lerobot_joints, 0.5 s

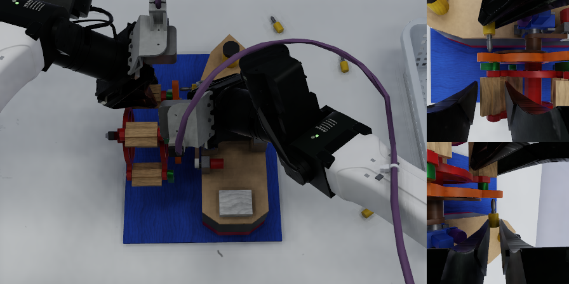R joints 39 96 64 1 -18 -66, 366 21 152, 43 75 -50, 71 7 71, 12. L joints -16 109 90 -52 46 63, 371 94 140, 3 -76 -65, -100 -4 0, 33. Camera 4 4 860, 37 0 -93, 2 -100 1
{"right_j1.pos": 39.2, "right_j2.pos": 96.4, "right_j3.pos": 63.8, "right_j4.pos": 0.7, "right_j5.pos": -17.9, "right_j6.pos": -65.6, "right_grip.pos": 15, "left_j1.pos": -15.9, "left_j2.pos": 108.8, "left_j3.pos": 90.4, "left_j4.pos": -51.6, "left_j5.pos": 46.2, "left_j6.pos": 63.3, "left_grip.pos": 39}

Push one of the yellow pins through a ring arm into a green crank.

{"right_j1.pos": 39.2, "right_j2.pos": 96.4, "right_j3.pos": 63.8, "right_j4.pos": 0.7, "right_j5.pos": -17.9, "right_j6.pos": -65.6, "right_grip.pos": 0, "left_j1.pos": -16.5, "left_j2.pos": 107.1, "left_j3.pos": 87.4, "left_j4.pos": -49.4, "left_j5.pos": 46.1, "left_j6.pos": 62.5, "left_grip.pos": 20}
